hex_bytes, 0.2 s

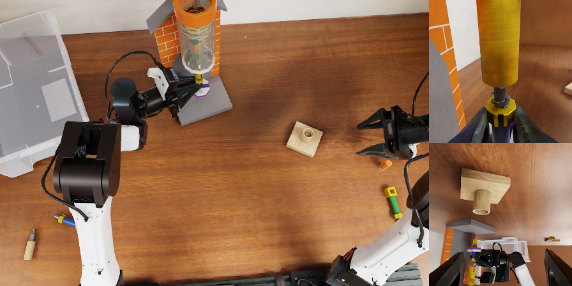R 344 759 309, -70 71 11, -13 3 -99, 60. L -42 771 465, 91 -1 42, 42 0 -91, 19. Camera 893, 0 93 37, 100 0 0

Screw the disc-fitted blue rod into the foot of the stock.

800800800800800800632838800801800800800F14
